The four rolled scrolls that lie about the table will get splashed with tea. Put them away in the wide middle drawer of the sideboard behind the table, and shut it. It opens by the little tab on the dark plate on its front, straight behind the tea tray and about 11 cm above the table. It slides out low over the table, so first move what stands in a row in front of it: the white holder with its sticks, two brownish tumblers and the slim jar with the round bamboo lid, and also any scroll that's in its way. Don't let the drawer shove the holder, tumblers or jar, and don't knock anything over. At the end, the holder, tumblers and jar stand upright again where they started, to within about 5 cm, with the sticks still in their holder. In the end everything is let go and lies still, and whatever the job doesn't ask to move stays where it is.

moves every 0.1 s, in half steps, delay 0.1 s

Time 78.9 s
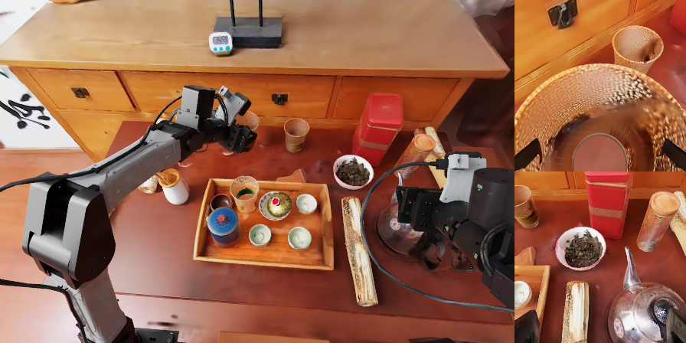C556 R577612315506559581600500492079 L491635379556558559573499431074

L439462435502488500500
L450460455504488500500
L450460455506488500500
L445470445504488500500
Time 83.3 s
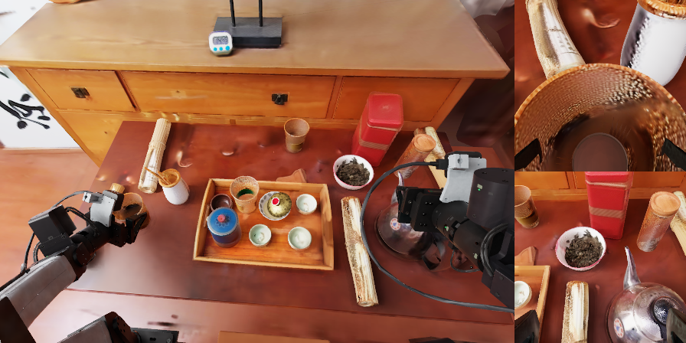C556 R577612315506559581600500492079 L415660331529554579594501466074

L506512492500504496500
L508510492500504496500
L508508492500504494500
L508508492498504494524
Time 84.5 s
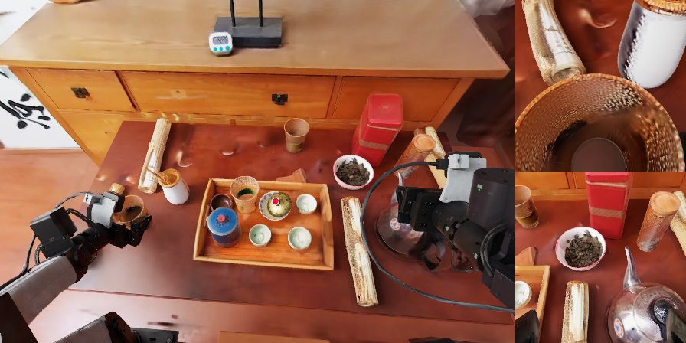C556 R577612315506559581600500492079 L415661331530553579593501464097

L499512488496502496500
L501510490496502496500
L501512490496502496500
L501512490496502496500
L501510490496502496500
L501510490496502496500
L501512490496502496500
L501510490496502496500
L501510490496502496500
L501510490496502496500
L501510490496502496500
L501510490496502496500
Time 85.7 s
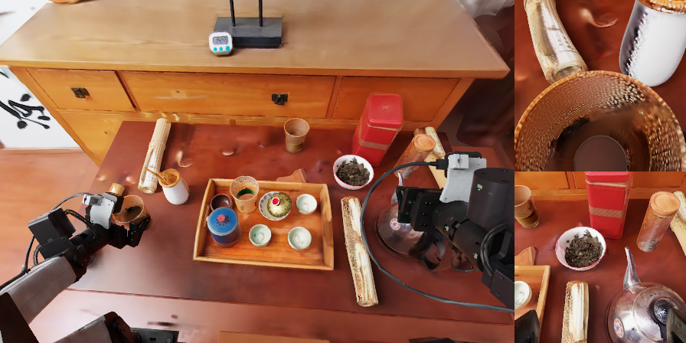C556 R577612315506559581600500492079 L414661330530553579593500464097

L500508494
L502506496
L502506498
L502506498
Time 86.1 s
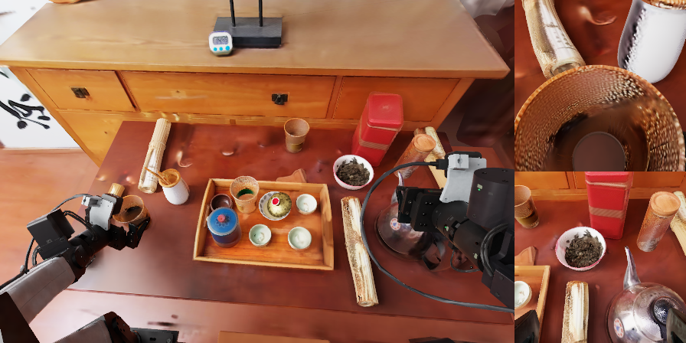C556 R577612315506559581600500492079 L414661329531553579593500464097

L502508498
L500508498
L502508498
L502506498
L500508498
L500506498
L500506498
L500506498
L489492485
L478478469
L468444462506502504500
L462414464514506509500
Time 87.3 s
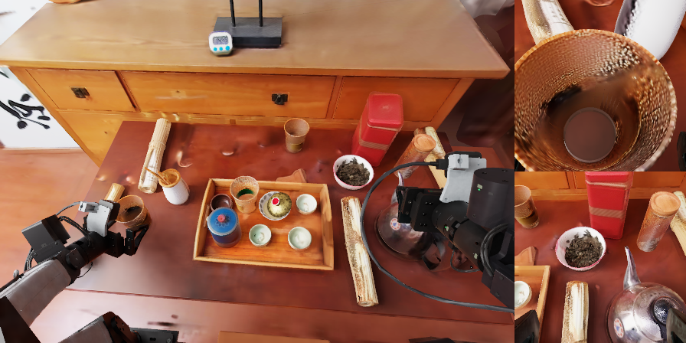C556 R577612315506559581600500492079 L413663324532558575594492467097

L474400463517508511500
L486398463519512513500
L521410479519512513500
L546424496517514515500
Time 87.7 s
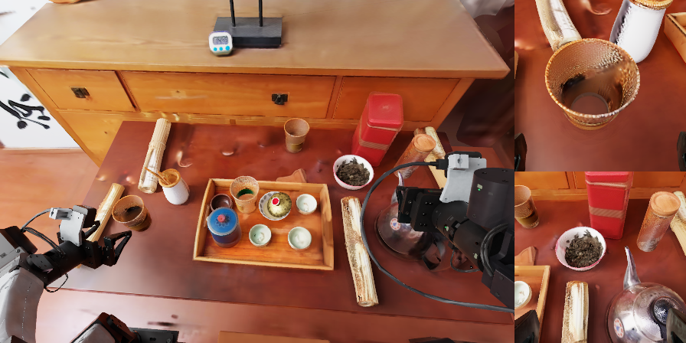C556 R577612315506559581600500492079 L410650315532557576594491467097

L550444501510510509500
L561462511502506502500
L567474519
L567482521496496496500
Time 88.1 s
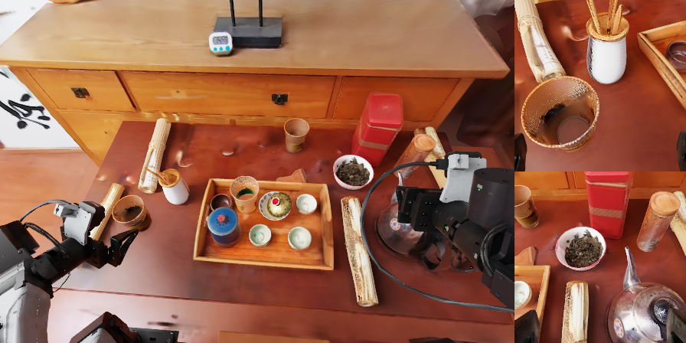C556 R577612315506559581600500492079 L418642314535553577591500459097

L563496519490490493500
L563512521486486491500
L553520519484484491500
L549520524484482493500
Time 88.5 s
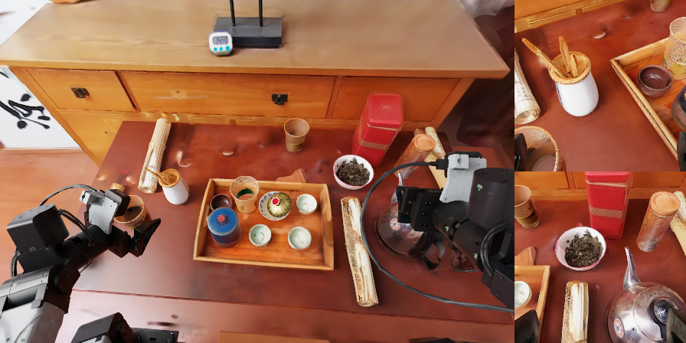C556 R577612315506559581600500492079 L433635318541550577587504451097

L552518531486482497500
L558518535486484497500
L529518527488480499500
L528508533492480498500
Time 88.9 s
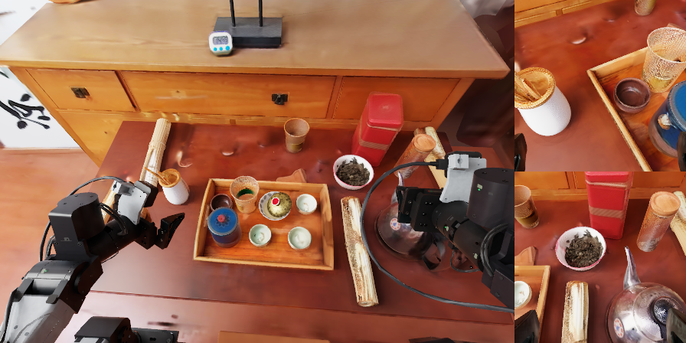C556 R577612315506559581600500492079 L446636322544552574586500449097

L540498542498484500500
L558492547500490500500
L540488540500488500500
L538488544500488500500
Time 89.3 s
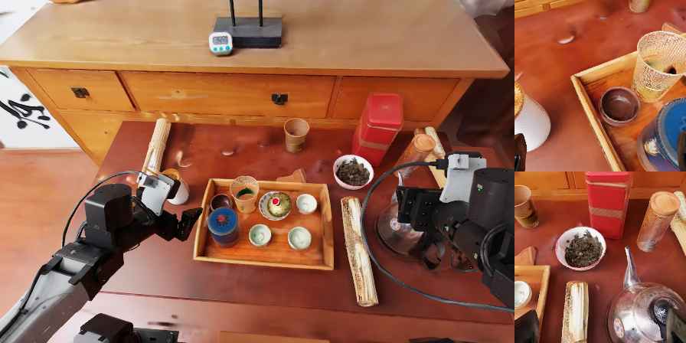C556 R577612315506559581600500492079 L456640327543556571586497450097

L549478554506490500500
L563480559504492500500
L546486544502492500500
L545484548504492498500
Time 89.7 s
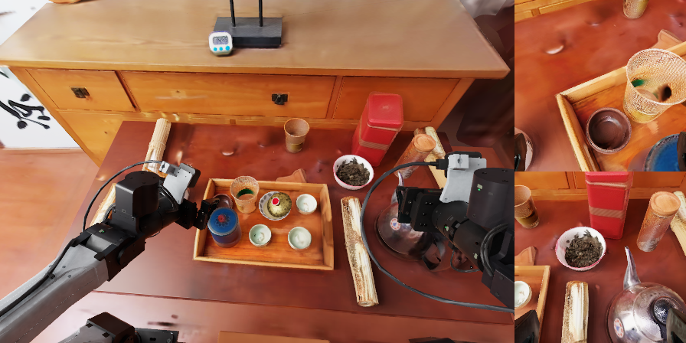C556 R577612315506559581600500492079 L465641333543557570586498449097

L553482555506492498500
L565484563504496498500
L549490548504494500500
L549488550504494500500
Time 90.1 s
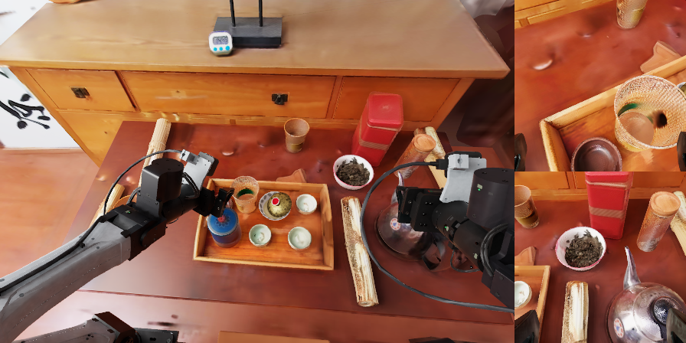C556 R577612315506559581600500492079 L474641341544557569585497448097

L555486555506496498500
L568488567506496498500
L551492549
L551492549504496500500
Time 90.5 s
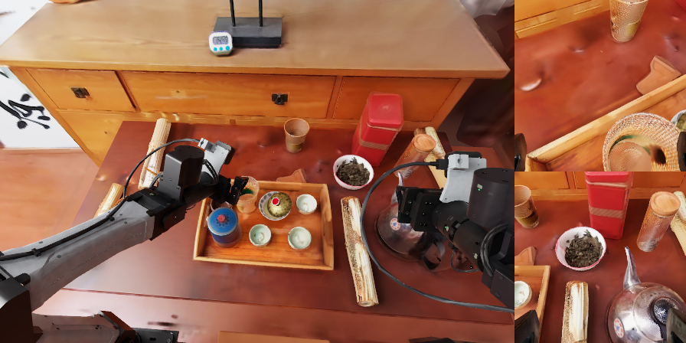C556 R577612315506559581600500492079 L483642349545557569585498447097

L555490555
L568490567504498498500
L553494549
L553496549504498498500
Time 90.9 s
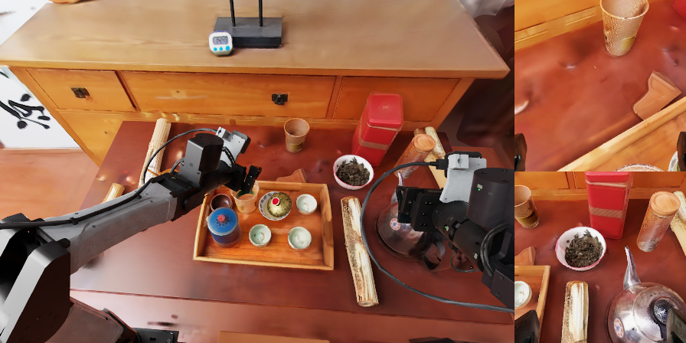C556 R577612315506559581600500492079 L491642357546557569584498446097

L561496553
L571500562504500500500
L554502545
L552504545
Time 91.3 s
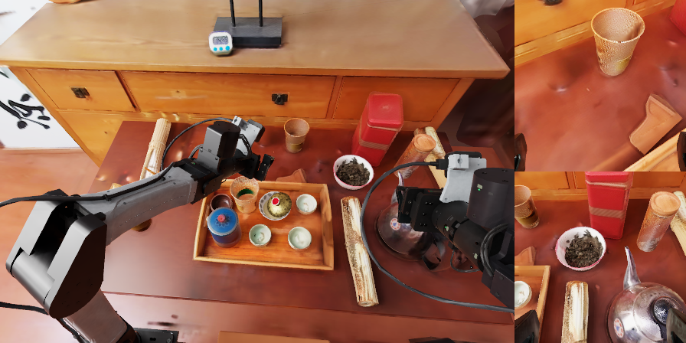C556 R577612315506559581600500492079 L500642366548556568583498444097

L557502553502500500500
L569502563
L552508545
L552508539502500502500
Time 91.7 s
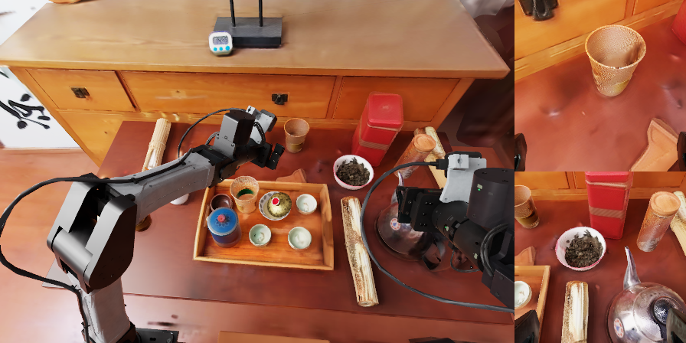C556 R577612315506559581600500492079 L508643375548555568582498443097

L550504535
L552502537504502500500
L546508532
L539508526
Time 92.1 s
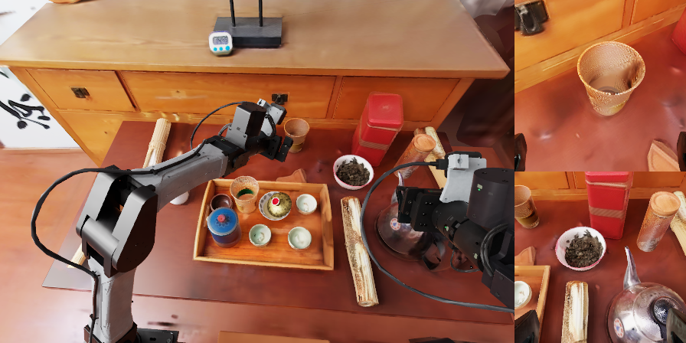C556 R577612315506559581600500492079 L514644381549555568582498442097

L531508516
L529506513
L529506511
L531506510
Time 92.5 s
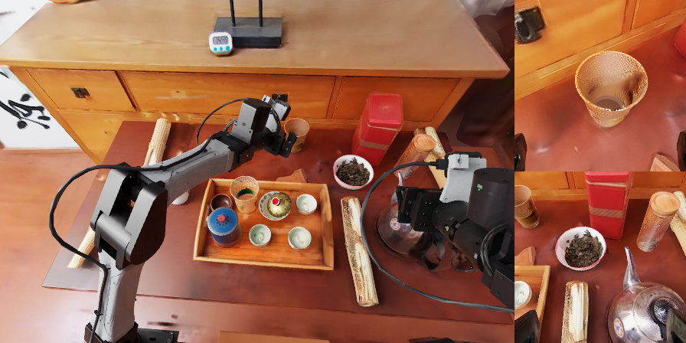C556 R577612315506559581600500492079 L516644384549555568582498442097

L529510511
L529510511502502502500
L527510513
L522510507
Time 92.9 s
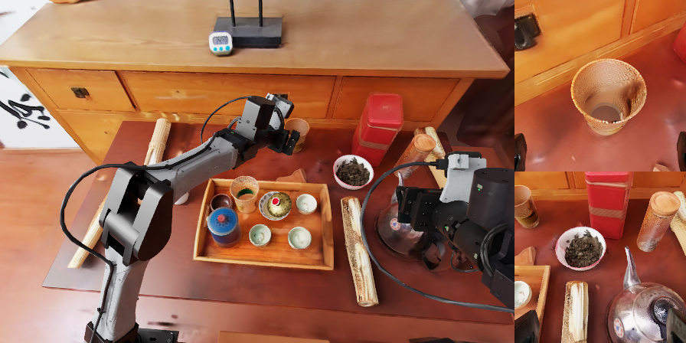C556 R577612315506559581600500492079 L518644386550554568581498442097

L520508503
L518508499
L518506499
L518508499
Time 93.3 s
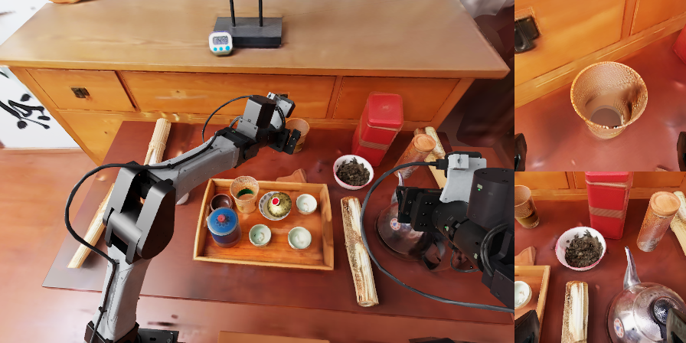C556 R577612315506559581600500492079 L519644387550554568581499442097

L518508499
L518508499
L516510499
L516510499
L516510499
L518510499
L518510499
L518510499
L516510499
L516508497
L514508497
L512506497
L510506499
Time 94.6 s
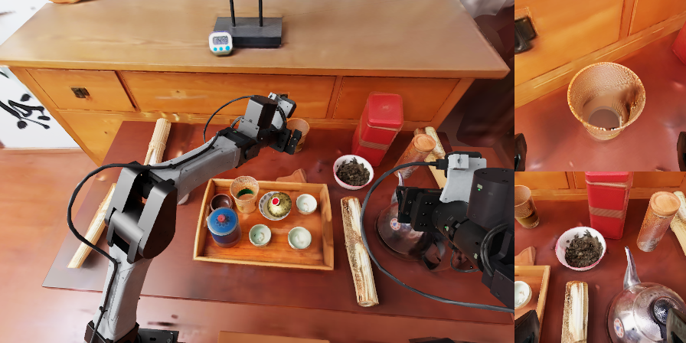C556 R577612315506559581600500492079 L520645387550554567581499441097

L510506499
L510506499
L510506499
L510506499
L508506500
L504502500
hold
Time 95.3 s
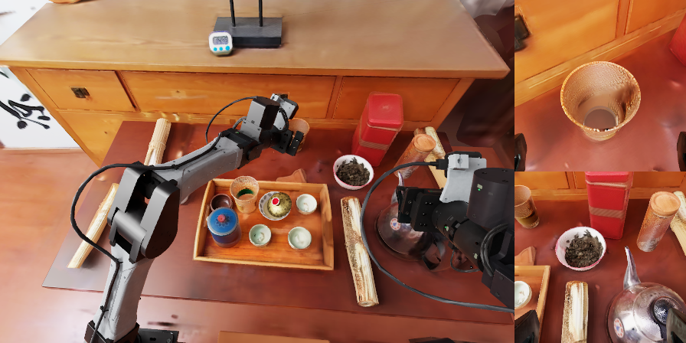C556 R577612315506559581600500492079 L522646387550555567580499440097

hold
L498496502
L498520500
L496542498
L504570506
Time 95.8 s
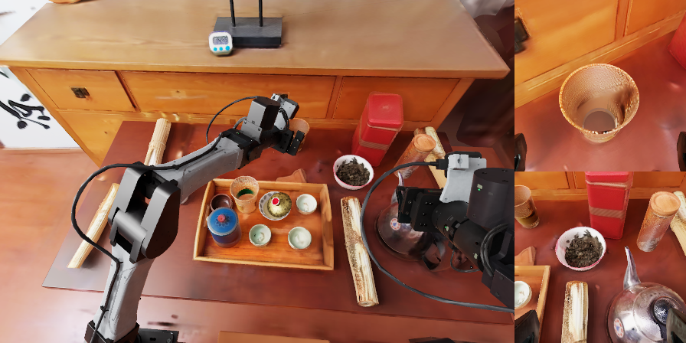C556 R577612315506559581600500492079 L522645387551552568580499440097

L509602512492498506500
L519600525490498509500
L528568541496498504500
L522516535
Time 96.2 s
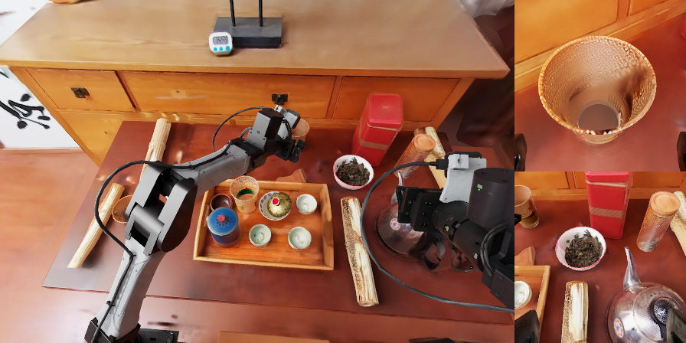C556 R577612315506559581600500492079 L524657389550555566580499440097

L520494531506498498500
L518496529
L511504523
L509520518
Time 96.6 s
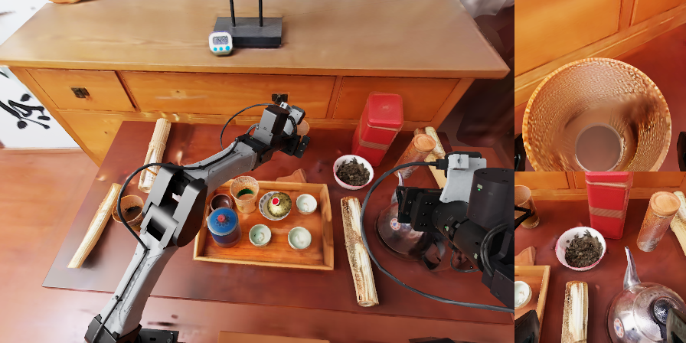C556 R577612315506559581600500492079 L528659395551554567580499440097

L507522516
L509516518
L507512516
L503508510
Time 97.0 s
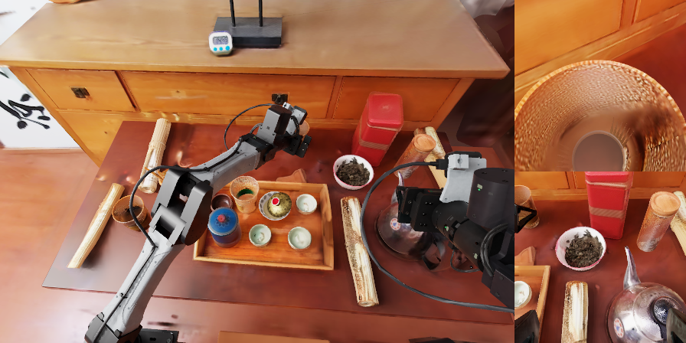C556 R577612315506559581600500492079 L530662398551555567580499440097

L500504506
L498502502
hold
L496504502500496502495
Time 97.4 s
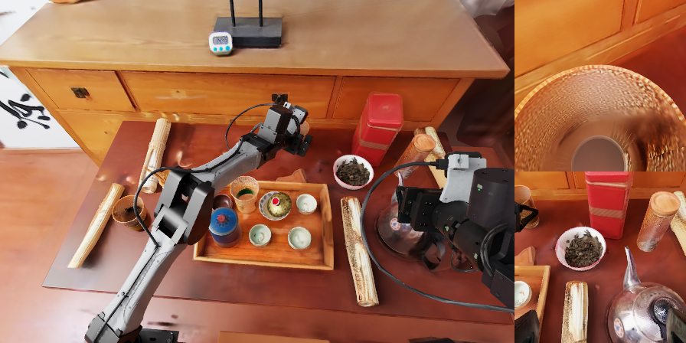C556 R577612315506559581600500492079 L531663399551554567580499440097

L496504502500496502495
L498504502500498502491
L498504502500498502491
L498504502500498500491
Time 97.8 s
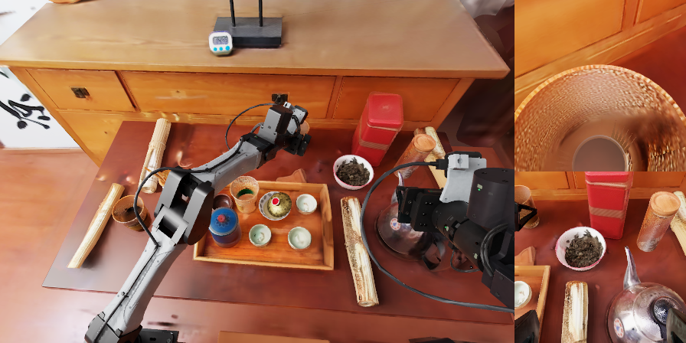C556 R577612315506559581600500492079 L531663399550554567580499440088

L498506500500498502491
L498506500500498502491
L498506500498498502491
L498506500500498502491
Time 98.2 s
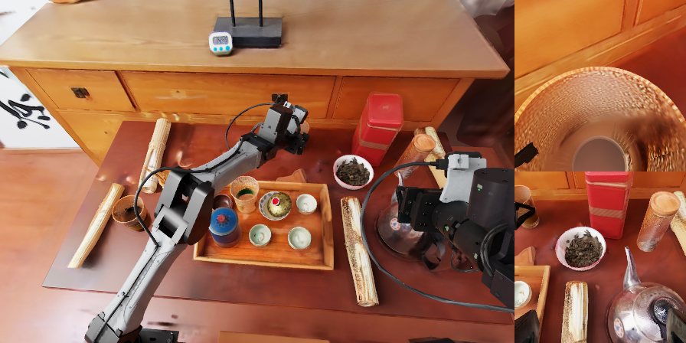C556 R577612315506559581600500492079 L531663399550555567580499440074

L498506500500498500491
L498506500500498500495
L498506500500498500495
L498492500500498500495
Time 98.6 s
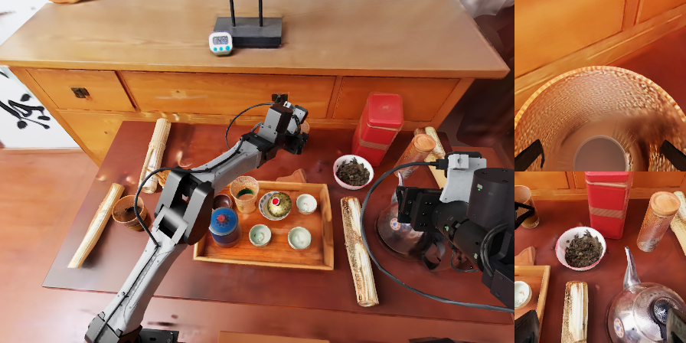C556 R577612315506559581600500492079 L531663399550555567580499441072

L498478500500498500506
L498478502
L500478502
L500478504
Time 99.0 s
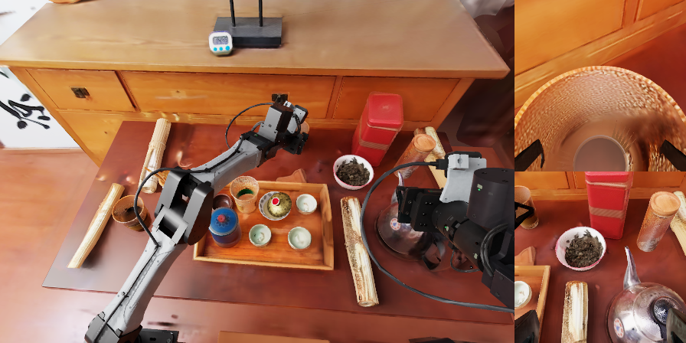C556 R577612315506559581600500492079 L531663398549556566580499441072

L502478504
L500478504
L502478504
L502478504
L502478504
L502478504
L502478504
L500480504
L500480504
L500480504
L500480504
L500480504
L500480504
L500480504
L500482504
L500482504
L502482504
L502480504
L502480504
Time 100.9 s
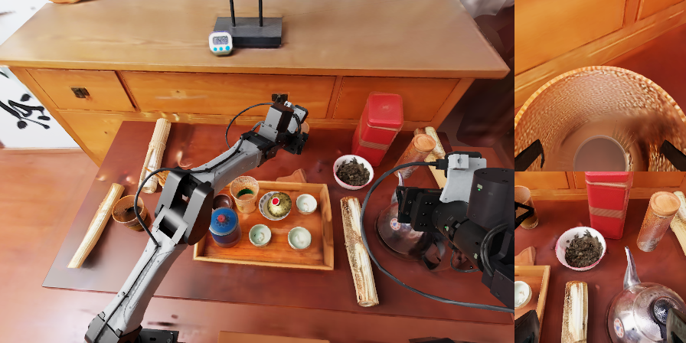C556 R577612315506559581600500492079 L531662399549556567581500441072

L500484502
L500486502
L500488502
L498468500
L498448500
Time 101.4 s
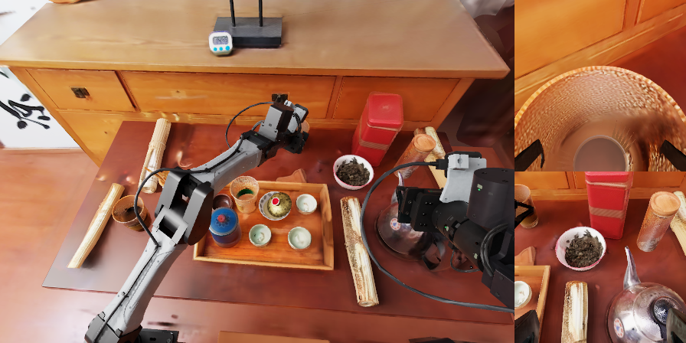C556 R577612315506559581600500492079 L531662399549556567581500441072

L490418495
L486388491506500496500
L465362474508502496500
L471360479512502491500
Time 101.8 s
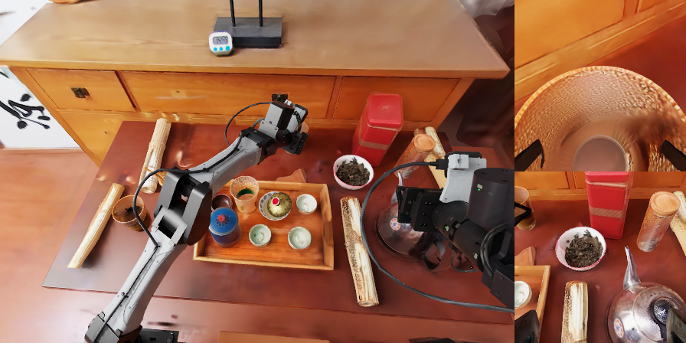C556 R577612315506559581600500492079 L529661396547561564581500441072

L456346470514504491500
L435362451510506495500
L410384433506506500500
L407402437506506500500
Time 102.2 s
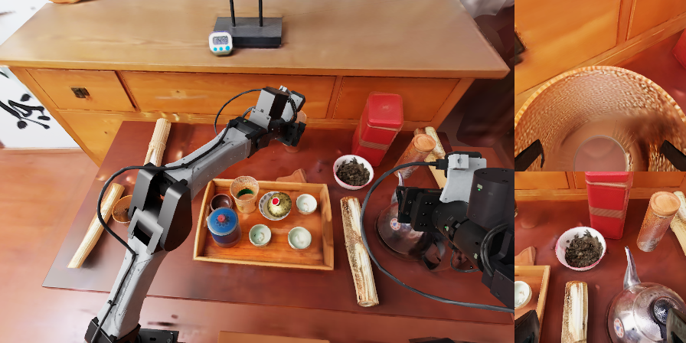C556 R577612315506559581600500492079 L524643390548558566580501440072

L411414444506506498500
L419430446506506498500
L442452457504508498500
L442460453502508500500
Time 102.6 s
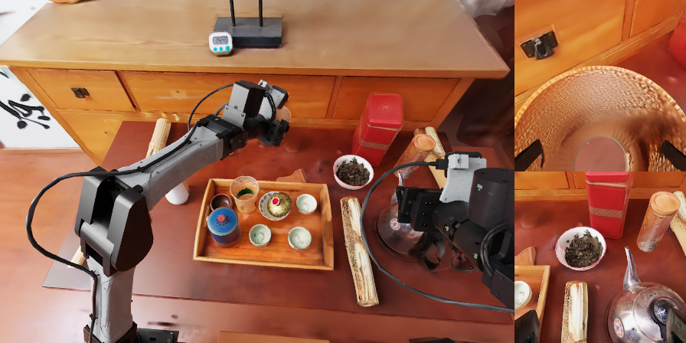C556 R577612315506559581600500492079 L512631381549557566580502440072

L435464447502508500500
L425460440502508500500
L438458453504506498500
L439458451504506498500
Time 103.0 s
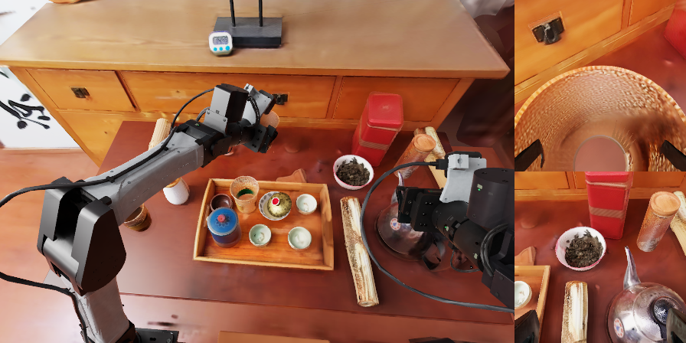C556 R577612315506559581600500492079 L504629375549558565578503438072

L435470443502508498500
L427478434500508500500
L439480447502508498500
L441482445502508498500
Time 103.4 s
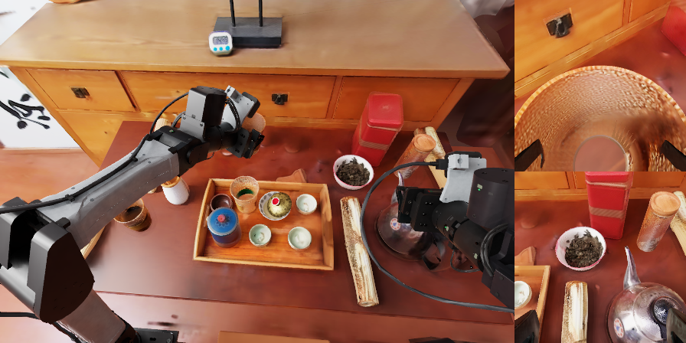C556 R577612315506559581600500492079 L494624367550557565578503437072

L439490437500510500500
L428496430500510500500
L443492445502508500500
L445496443502508498500
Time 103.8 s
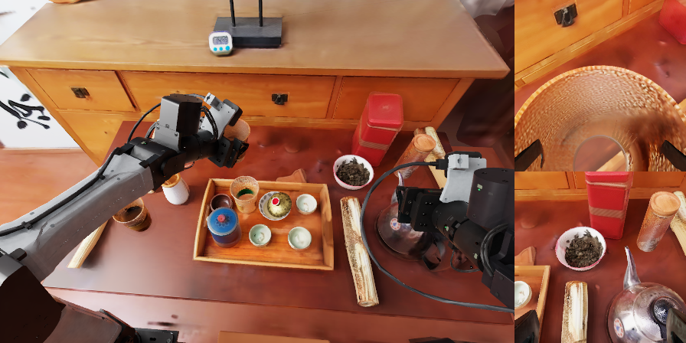C556 R577612315506559581600500492079 L485622359551557565577504436072

L443506437500510498500
L432514427498510500500
L447508443498510500500
L451510440500510498500
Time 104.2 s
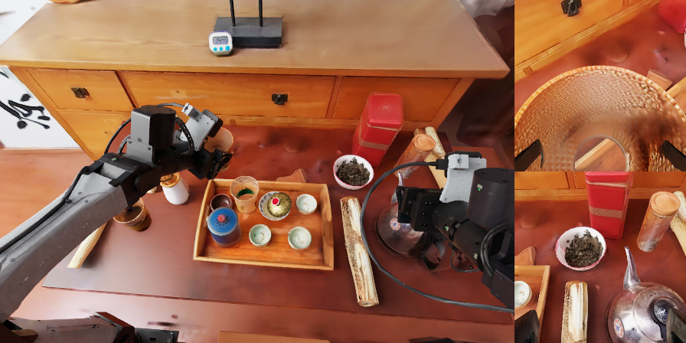C556 R577612315506559581600500492079 L476621351551557565576505435072

L449520435498512498500
L438530425496510498500
L455520440498510498500
L459524440500512498500
